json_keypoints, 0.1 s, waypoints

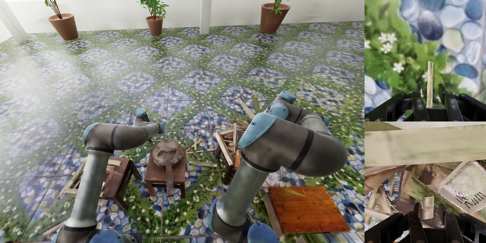R 535 -423 335, -7 36 -93, -99 -17 0, 39. L 784 266 29, 0 -5 -100, 100 -4 0, 36. Camera -84 -8 1150, 69 0 -73, -3 -100 -3
{"right": {"points": [542.3, -465.9, 446.6, 563.7, -418.2, 334.6, 505.3, -428.2, 334.9]}, "left": {"points": [784.2, 272.3, 148.5, 812.4, 264.9, 28.7, 755.9, 266.9, 28.6]}}

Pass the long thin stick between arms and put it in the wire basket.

{"right": {"points": [566.3, -456.2, 517.1, 588.3, -408.7, 405.0, 529.1, -418.9, 405.1]}, "left": {"points": [786.0, 272.8, 136.9, 813.3, 264.6, 17.1, 757.3, 266.2, 17.3]}}
